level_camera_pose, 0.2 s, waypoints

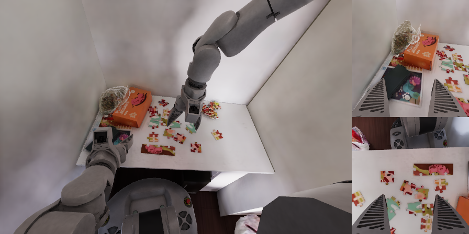R 105 510 365, 0 100 0, -100 0 4, 119. L -168 541 294, -15 64 75, 98 0 19, 119. Base. Head -14 52. Camera 625, 12 77 62, 99 -15 0
R526628341500600500400500504119 L458635324485564575598500519119 B500500500 E500500

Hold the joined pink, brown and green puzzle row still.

L458635324486564575598500519119 B509502501 E500499
